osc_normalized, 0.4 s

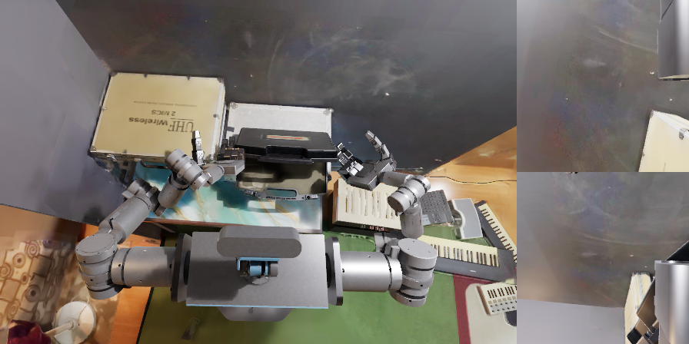R 472 -371 484, 70 55 46, 18 -75 64, 130, tips -102 -12 161, -188 -151 138, -156 -159 114, -51 -80 43, -35 -101 42. L 471 172 523, 89 17 41, 38 -77 -50, 162, tips -105 8 160, -199 182 118, -174 204 124, -47 84 41, -28 104 41. Camera -13 3 1482, 34 0 -94, 2 -100 1

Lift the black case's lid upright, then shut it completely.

[-0.083, -0.004, -0.106, -0.001, 0.011, -0.001, -0.60, 0.000, 0.000, 0.000, 0.000, 0.000, 0.000, 0.000, 0.000, 0.000, 0.000, 0.000, 0.000, 0.000, 0.000, 0.000, -0.089, -0.002, -0.108, -0.003, 0.017, 0.006, -0.92, 0.000, 0.000, 0.000, 0.000, 0.000, 0.000, -0.005, 0.004, -0.007, 0.000, 0.000, 0.000, 0.000, 0.000, 0.000]
